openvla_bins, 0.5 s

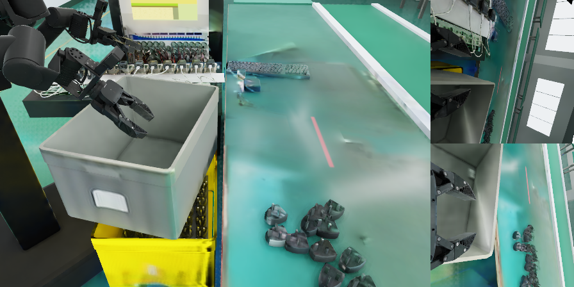R -186 -43 849, 71 56 42, -7 66 -75, 72. L -310 -376 1231, 93 38 3, -13 40 -91, 71. Camera 687, 0 -81 -59

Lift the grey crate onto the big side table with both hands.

121 156 94 119 143 142 165 129 168 118 154 134 152 166
